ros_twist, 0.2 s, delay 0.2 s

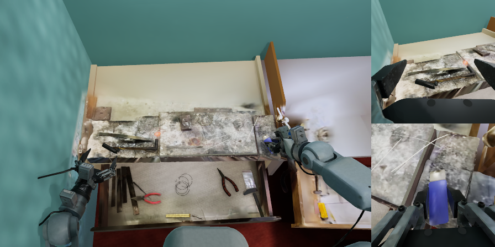R 535 -302 10, 50 29 -81, 42 -91 -7, 29. L 423 339 164, 94 -24 -26, -25 -97 -1, 101. Camera 29 27 1190, 45 2 -89, 1 -100 -1

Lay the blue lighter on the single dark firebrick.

right_twist: {linear: {x: 0.004, y: -0.002, z: -0.003}, angular: {x: 0.00, y: 0.00, z: 0.00}}
right_gripper: {position: 0.000}
left_twist: {linear: {x: 0.000, y: 0.000, z: 0.000}, angular: {x: 0.00, y: 0.00, z: 0.00}}
left_gripper: {position: 0.101}
